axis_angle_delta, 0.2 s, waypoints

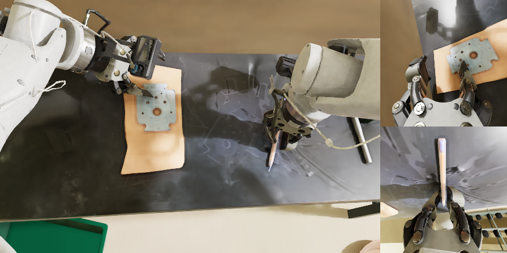R 367 -81 12, -10 3 -99, -30 -95 0, 14. L 486 164 35, -3 -81 -58, -91 26 -32, 65. Camera 142 212 844, 28 -14 -95, -5 -99 13

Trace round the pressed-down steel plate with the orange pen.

right position: 0.0 0.0 0.0; rotation: 0.05 -0.18 0.98 0.1; gripper: 0.0
left rotation: 0.81 0.55 -0.19 0.1; gripper: 6.5
